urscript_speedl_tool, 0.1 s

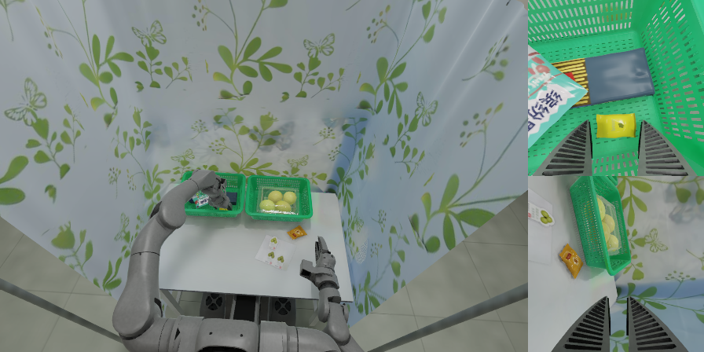R 274 1051 528, 8 37 93, 20 -91 35, 25. L -179 1211 795, 5 96 26, 98 0 -21, 69. Camera 1245, 2 76 65, 100 -3 0

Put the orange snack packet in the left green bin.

speedl(in_tool([0.000, 0.000, 0.000, 0.00, 0.00, 0.00]), a=5) # right
rq_move(199) # right
speedl(in_tool([0.037, -0.004, -0.177, 0.00, 0.00, 0.00]), a=5) # left
rq_move(107) # left
